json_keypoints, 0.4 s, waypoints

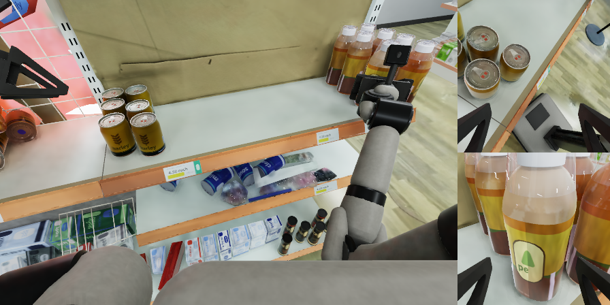R 639 -343 101, 91 -35 -21, -35 -94 4, 79. L 404 359 227, 37 -68 -64, -58 -70 41, 83. Base. Camera 61 59 422, 70 1 -71, 0 -100 -2
{"right": {"points": [529.4, -300.8, 125.9, 656.3, -296.5, 98.7, 621.6, -389.1, 102.7]}, "left": {"points": [359.6, 440.1, 303.2, 374.2, 322.8, 247.9, 433.8, 394.8, 205.9]}, "base": [0.0, 0.0, 0.000]}

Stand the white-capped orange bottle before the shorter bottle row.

{"right": {"points": [520.9, -294.5, 133.2, 647.8, -291.1, 104.9, 611.7, -384.6, 109.4]}, "left": {"points": [359.7, 440.2, 303.5, 373.8, 322.5, 248.4, 434.3, 395.1, 206.1]}, "base": [0.0, 0.0, 0.001]}
